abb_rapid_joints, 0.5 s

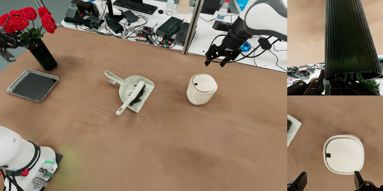R joints 2 45 40 -65 -12 101 7, 624 -134 266, -13 22 -97, 47 -84 -26, 84. L joints 3 13 39 -126 -83 128 -58, 541 842 209, 73 -25 -64, 32 95 -2, 10. Camera 21 10 798, 53 18 -83, 32 -95 0
T_ROB_R: MoveAbsJ [1.6,44.8,40.4,-64.8,-12.2,100.9,7.1], vmax, fine, tool0;
T_ROB_R: g_MoveTo 84.5;
T_ROB_L: MoveAbsJ [3.3,12.9,39.3,-126.4,-83.0,128.1,-58.3], vmax, fine, tool0;
T_ROB_L: g_MoveTo 10.1;

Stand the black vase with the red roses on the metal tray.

T_ROB_R: g_MoveTo 84.0;
T_ROB_L: MoveAbsJ [4.0,-3.6,41.8,-134.4,-71.6,130.9,-62.5], vmax, fine, tool0;
T_ROB_L: g_MoveTo 0.0;
